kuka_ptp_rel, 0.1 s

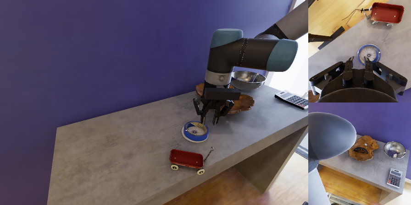R joints -152 -63 112 -138 -90 245, 425 375 78, 0 0 -100, 61 79 0, 32. Camera 143 768 427, 74 -42 -52, -51 -86 -3

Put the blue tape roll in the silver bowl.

GRIP(31.9)
